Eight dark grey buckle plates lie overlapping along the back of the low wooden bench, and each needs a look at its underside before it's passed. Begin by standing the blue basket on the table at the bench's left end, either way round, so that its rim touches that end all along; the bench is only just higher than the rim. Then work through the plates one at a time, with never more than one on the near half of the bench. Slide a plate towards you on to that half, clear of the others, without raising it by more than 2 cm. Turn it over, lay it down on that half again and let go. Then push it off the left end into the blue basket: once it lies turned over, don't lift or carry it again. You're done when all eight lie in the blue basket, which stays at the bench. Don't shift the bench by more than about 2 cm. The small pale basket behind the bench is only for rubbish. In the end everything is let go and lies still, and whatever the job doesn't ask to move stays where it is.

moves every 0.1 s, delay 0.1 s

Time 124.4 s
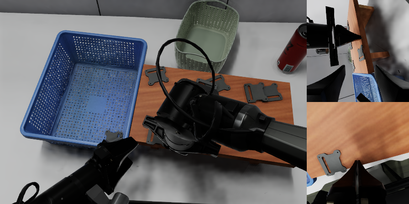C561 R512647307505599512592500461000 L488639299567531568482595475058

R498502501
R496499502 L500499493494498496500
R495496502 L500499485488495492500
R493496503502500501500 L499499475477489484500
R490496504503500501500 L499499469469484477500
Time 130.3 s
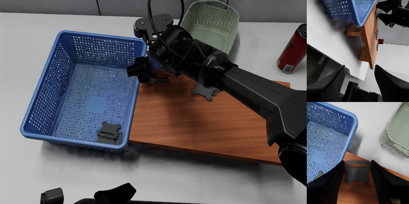C561 R497646355487590542596501529051 L484641280562545565530411534058

R501506500500501499494
R501506499499500499494
R501506499499500499495
R500505499499500499495
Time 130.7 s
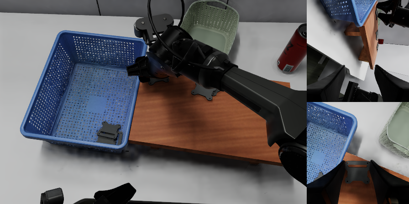C561 R497646355487590542596501528050 L484641280562545565530411534058

R500505499499500499507
R501505499
R501505499
R501505499
R501505499
R500504499
R501505499
R501504499
R500497496499500499505
R500489493
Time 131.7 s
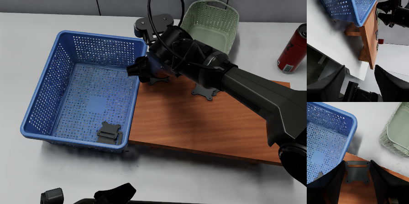C561 R497646355487590542596501528050 L484641280562545565530411534058

R502489475499499499500
R503490456
R503491439500498500500
R503492432501497500500
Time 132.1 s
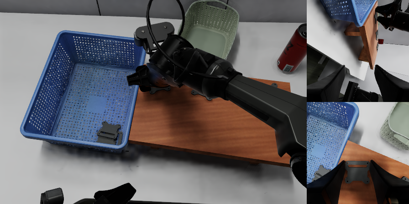C561 R498646344488591540596500529050 L484641280562545565530411534058

R503492432501497501500
R503493434
R503493448
R502493462
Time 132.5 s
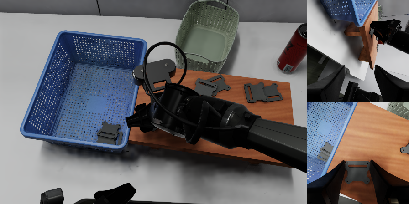C561 R498646324487591540595500531050 L484641280562545565530411534058

R501493475
R501495481
R501494489
R501494494
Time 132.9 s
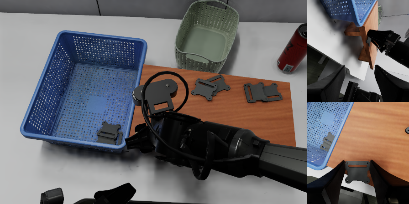C561 R499646316486590541595500531050 L484641280562545565530411534058

R501495497
R500495497
R500493497500499500514
R501491498500499500514
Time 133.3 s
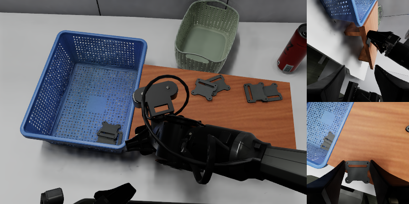C561 R499646315486590541595500531052 L484641280562545565530411534058

R502480498500500500506 L503500514502500498500
R504470498 L507499528503500497500
R518462498497509499460 L511499545505501496500
R532459499494517499460 L514501553506502496500
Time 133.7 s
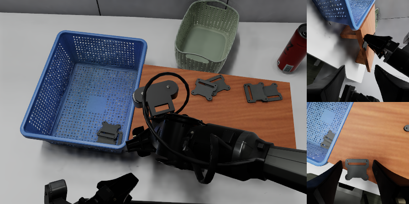C561 R500644314488591540595500531054 L486640287561541567525409533058

R543466499491523499460 L513502545506503497500
R550474500489526499474 L511502534504503497500
R541481500491522500489 L508501518502503498500
R531485500493517501500 L505498508
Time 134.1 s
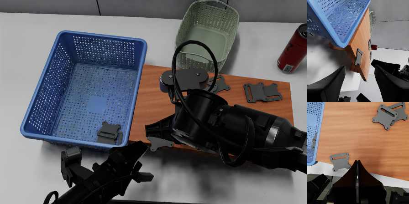C561 R513637313499595532600498509000 L490641302563536569523407528058

R517487499497510502500 L503497503
R509488499499505502500 L501497502
R504489499500503502500 L500498501
R504490500 L500498501
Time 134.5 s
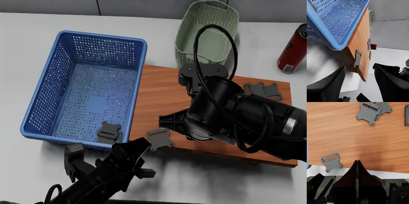C561 R518636313501596528600499499000 L491641303564535568522406527058

R504490500 L500498501
R504490500
R502491499
R501494500
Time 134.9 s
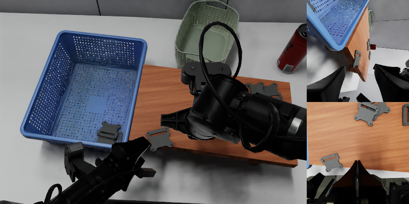C561 R519635313501596527600500498000 L491641303565534568522406527058

R499496501
R499497501
R499498501
hold
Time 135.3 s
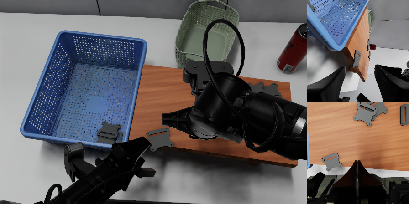C561 R519634313501596528600500497000 L491641303565534568522406527058

hold
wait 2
L508503504500497500500
L516506508500494500500
L517506512500494500500
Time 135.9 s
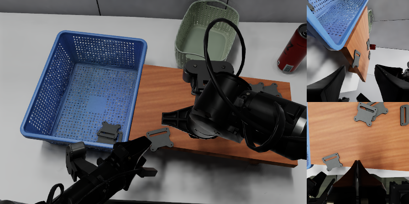C561 R519634313501596528600500497000 L492641304564534569521406527058

L513505513500496501500
L507504508500498501460
L503504505500499502460
L502504501500500502460
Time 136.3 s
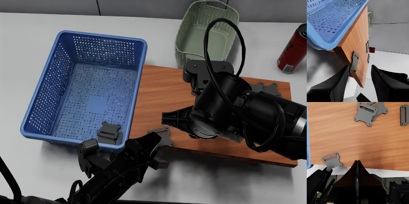C561 R519634313501596528600500497000 L497642307561533572519406528034

L501504500500501502476
L500504500500501502493
L500503500
L502490502503502506500
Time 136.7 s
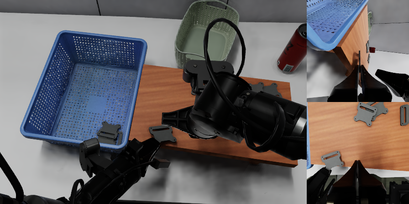C561 R519634313501596528600500497000 L497642307561533572519406527003

L504477504506504509500
L506471507517509523499
L506471510527514534499
L505480508536518545499
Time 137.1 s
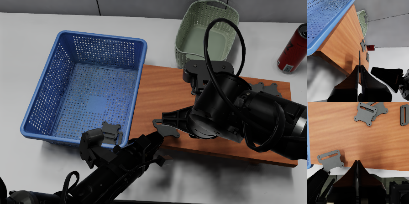C561 R519634313501596528600500497000 L499636309561534572536408513003

L504486505539521549499
L502492503541522551499
L501494502541522552499
L501495500542522552499
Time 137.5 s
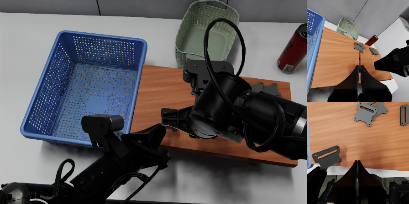C561 R519634313501596528600500497000 L501631311559534573578454458003

L501495499542522551499
L500495500542522551499
L500495500541522551499
L499497498541522551499
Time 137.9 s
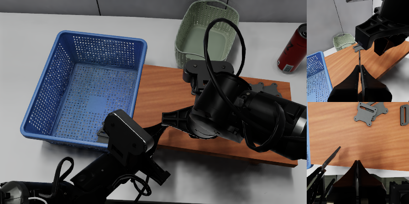C561 R519634313501596528600500497000 L502630311559533574572520433003

L497500497541522550499
L495505494540521549499
L493510492539521548499
L492517491532517539499
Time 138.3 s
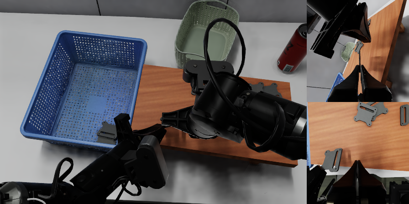C561 R519634313501596528600500497000 L502632309560532573517585449003

L492523491525513531499
L494524492516508520499
L495522494511505512499
R496502497498505500500 L497513496506503505499
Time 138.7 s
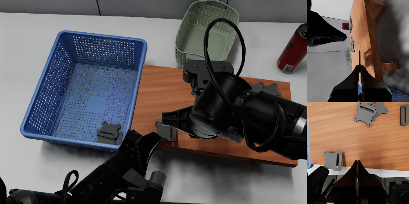C561 R519634313501596528600500497000 L500639306560532573487594469003

R492504494496510500500 L498505497502502501499
R489510490495514500500 L498503497499501500540
R487516488496515500500 L498502497499500499540
R487523488489514501500 L497502497498500499540
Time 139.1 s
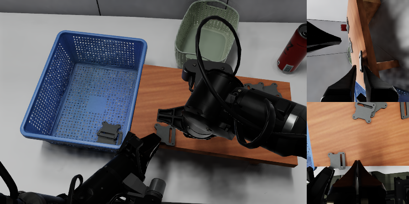C561 R517635311503597524599501483000 L500641306560531573483595474033

R488528489482513503500 L497502497498500499525
R492528492485509503500 L491498491499502499512
R496527494491505501500 L484494484499504499500
R498521497496501500500 L478491481500507499500
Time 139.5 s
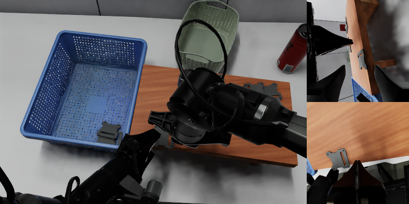C561 R514642308502599510596501471000 L498642304561532573483595473058

R499518498 L475491481500508500500
R500513499 L484495486500506500500
R500509499 L493499493499503501500
R500507499 L499500497
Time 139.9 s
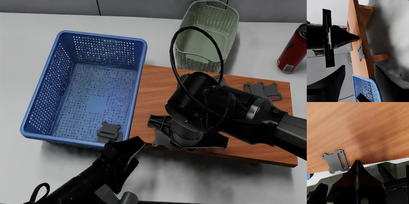C561 R514646308502600508596501470000 L491639299566531569482595474058

R500507499 L500499498
R501507499
R500507499
R500505499
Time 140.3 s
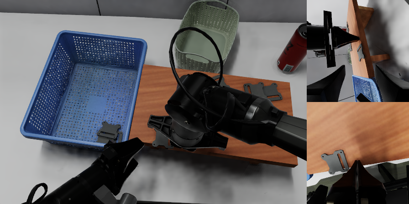C561 R514646308502600508596501470000 L491639299566532568481595474058

R500503499
hold
hold
hold
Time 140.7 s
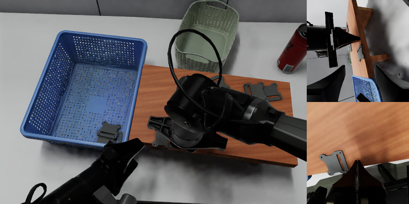C561 R514647308502600508596500471000 L491639299567532567481595474058

hold
R499498500 L499499493495497495500
R498495501 L498499485489495491500
R496495502502500500500 L496499476478489483500
R494495503504500500500 L493499470470484477500
R490495504506500501500 L493501473462479469500
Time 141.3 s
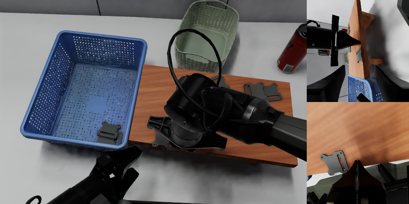C561 R513647308502600508596500471000 L491638293566534567493591460058

R488495506507500501500 L494501479458475463500
R481495508508501501500 L496499485457473458500
R475495510508501501500 L497497488457471456500
R472494510508500501500 L498496490457470456500
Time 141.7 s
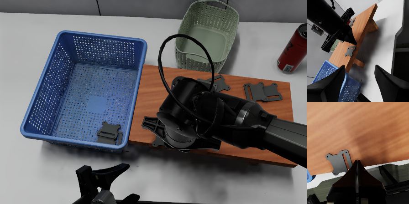C561 R510647309503599513596501470000 L488639285563541566538557428058

R473494510507499501500 L498496491457470456500
R475495509505496502500 L498497493458470456500
R477495508504494502500 L498498494458470455500
R477495509504491501500 L499498496458469455500
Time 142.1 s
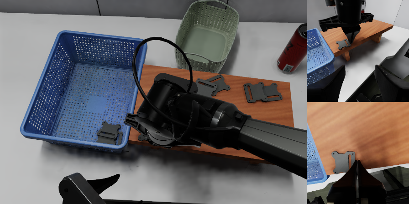C561 R502647312501598518596504472000 L486639282561545565575492434058

R475495509504489501500 L499499497459469456500
R473495509505488500500 L499501498459469457500
R472494509505488500500 L499502498460469457500
R472494509505488500500 L499503500463471460500
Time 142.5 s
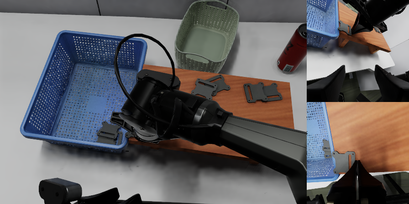C561 R493647315498598521599505484000 L485640281562547563568427488058

R473494509505490501500 L500502501466473462500
R476495508505490501500 L500502502475479471500
R478495507505489501500 L500501502482485479500
R482492506506486501500 L500500502492492489500
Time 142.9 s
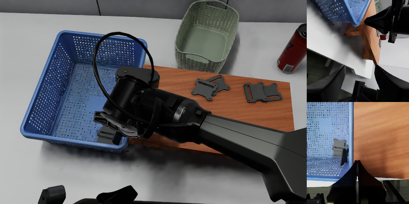C561 R487647317495597524600506494000 L484642280562548563538412529058

R485489506507483502500 L501499502498496495500
R490484507508484503514 L501499502
R494480509508485503506 L501499502
R511478515508495501523 L501499502
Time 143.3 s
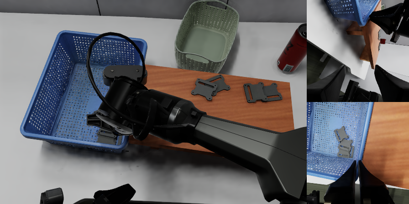C561 R482646319490596527599507510006 L484642280562548563530412538058

R526477521509505500521 L501499502503500501500
R542480529508514499537 L501498502
R551482533508519498526
R554485534508520498517
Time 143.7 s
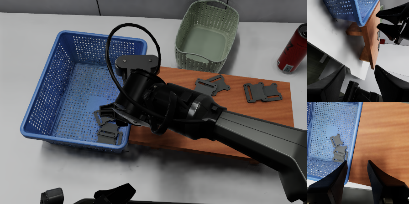C561 R491642325493594534600505507046 L484642280562547563530412536058

R555488534508521497506
R555491534508521496500
R555493535508521495500
R553495533507520494500
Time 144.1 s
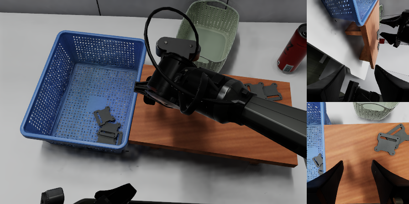C561 R510641335506592540599501484057 L485642280562547563530412535058

R552496531506519493500
R541496524505515494500
R532498517504512495500
R519499509502507496500
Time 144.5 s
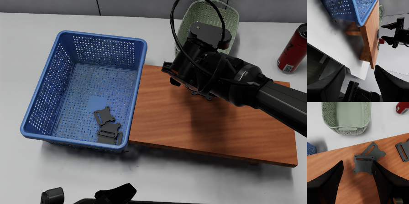C561 R524640344518589543594497466057 L484642280562547564531411535058

R511499504501504497500
R506497501501502498500
R505496501
R505496501
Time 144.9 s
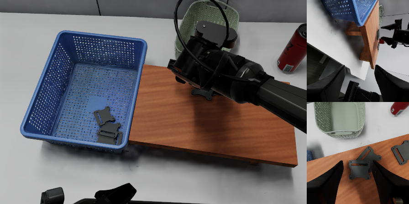C561 R527641345521588542593496463057 L484642280562547564531411535058

R505496501
R504496501
R503497501
R502497500
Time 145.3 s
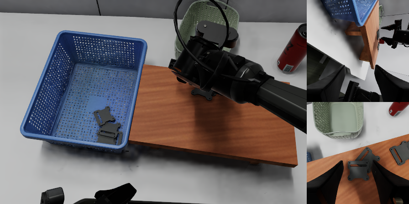C561 R528641345522588543592495462057 L484642280562547564531411535058

R500498500
R499498500
R499498500
R499498500
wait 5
R500505499
R500511499500502501500
R500515498
R500516498
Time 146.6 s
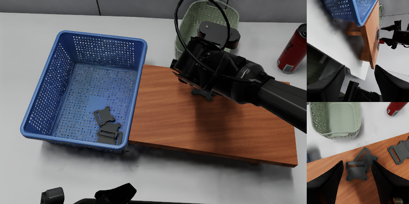C561 R529641345524587542591495459057 L484642280562547564531411535058

R499517499
R499518499
R498515499500498500495
R498512500500498500495
